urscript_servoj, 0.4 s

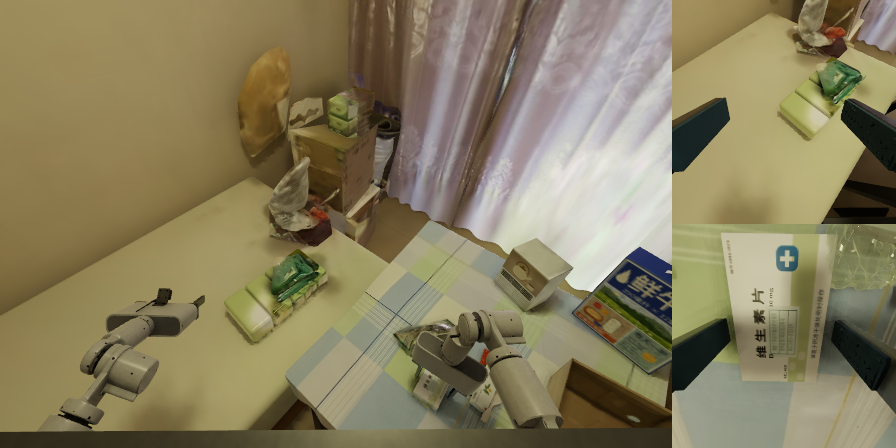R joints -82 94 89 -69 -4 78 39, 362 -265 33, 0 0 -100, -60 -80 0, 85. L joints -82 -89 105 -98 20 43 -21, 530 417 187, 76 1 -65, -2 -100 -4, 94. Torso joints 425. Base. Camera 57 -2 949, 71 0 -71, 0 -100 0
servoj([-1.4265, 1.6446, 1.5568, -1.2115, -0.0692, 1.3581, 0.6832]) # right
rq_move(23) # right
servoj([-1.4238, -1.5600, 1.8369, -1.7095, 0.3422, 0.7441, -0.3698]) # left
rq_move(0) # left
set_torso([0.425])
set_base([0.000, 0.000, 0.0000])

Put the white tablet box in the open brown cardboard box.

servoj([-1.4222, 1.6380, 1.5480, -1.1907, -0.0620, 1.3417, 0.6880]) # right
rq_move(22) # right
set_base([0.000, 0.000, -0.0003])
